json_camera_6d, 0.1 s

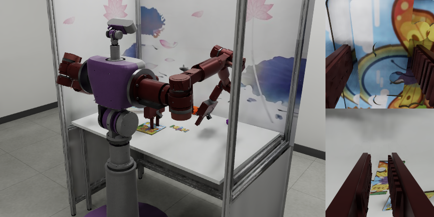R 213 88 2062, -44 80 40, -48 17 -86, 12. L -50 106 2128, 0 94 35, -57 29 -77, 48. Camera 845, 0 -94 -34
{"right": {"position": [0.213, 0.088, 2.062], "rotation": [0.760, 0.571, -0.311, -0.479, 0.168, -0.862], "gripper": 0.012}, "left": {"position": [-0.050, 0.106, 2.128], "rotation": [0.819, 0.202, -0.537, -0.573, 0.285, -0.768], "gripper": 0.048}}

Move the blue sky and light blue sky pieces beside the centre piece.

{"right": {"position": [0.216, 0.087, 2.063], "rotation": [0.759, 0.573, -0.310, -0.480, 0.170, -0.861], "gripper": 0.011}, "left": {"position": [-0.049, 0.108, 2.128], "rotation": [0.820, 0.202, -0.536, -0.573, 0.287, -0.768], "gripper": 0.048}}
